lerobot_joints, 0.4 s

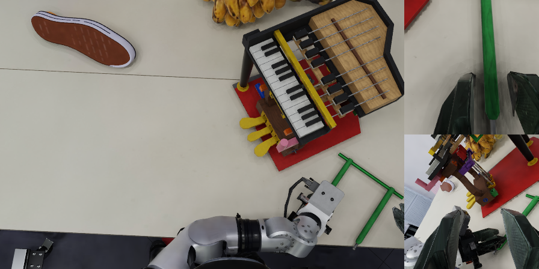R joints 31 -56 -61 7 76 60 64, 179 -334 175, 86 49 -15, 25 -65 -71, 38. L joints -69 -22 -75 34 -89 19 54, 225 -235 24, 53 -52 -67, -62 -77 10, 29. Camera 87 38 933, 31 0 -95, -2 -100 0
{"right_j1.pos": 31.3, "right_j2.pos": -55.8, "right_j3.pos": -61.4, "right_j4.pos": 6.8, "right_j5.pos": 76.1, "right_j6.pos": 60.0, "right_j7.pos": 64.3, "right_grip.pos": 46, "left_j1.pos": -69.3, "left_j2.pos": -21.7, "left_j3.pos": -75.5, "left_j4.pos": 34.1, "left_j5.pos": -88.6, "left_j6.pos": 19.5, "left_j7.pos": 54.1, "left_grip.pos": 35}

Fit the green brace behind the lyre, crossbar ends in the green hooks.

{"right_j1.pos": 31.3, "right_j2.pos": -55.8, "right_j3.pos": -61.4, "right_j4.pos": 6.8, "right_j5.pos": 76.1, "right_j6.pos": 60.0, "right_j7.pos": 64.3, "right_grip.pos": 46, "left_j1.pos": -69.3, "left_j2.pos": -24.8, "left_j3.pos": -76.8, "left_j4.pos": 42.2, "left_j5.pos": -86.9, "left_j6.pos": 17.6, "left_j7.pos": 48.6, "left_grip.pos": 36}
